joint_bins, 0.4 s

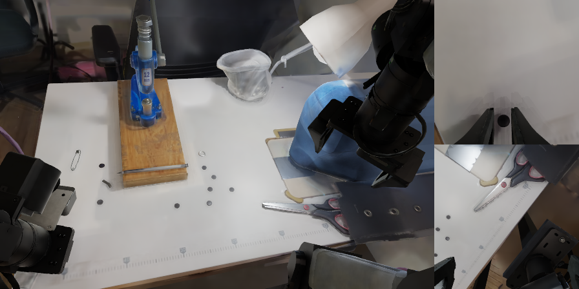R joints -25 61 69 -91 4 29, 136 -306 227, 8 -11 -99, -81 -58 1, 89. L joints -26 64 19 -27 -3 -7, 177 153 22, 30 -9 -95, -32 -95 -1, 13. Camera -78 7 563, 62 -27 -74, -25 -96 14

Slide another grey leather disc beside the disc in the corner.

128 128 128 128 128 128 255 132 165 160 134 132 143 41
